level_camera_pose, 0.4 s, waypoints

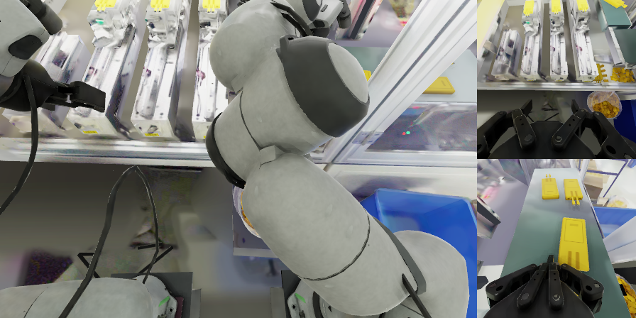R 314 504 641, 60 80 -3, -3 -1 -100, 0. L -296 338 295, -2 89 46, 100 3 -1, 88. Camera 719, 2 88 48, 100 -2 0
R578626410560580497497499400000 L426585324498589546600503499088

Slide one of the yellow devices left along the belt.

R577618406560580496493500400000
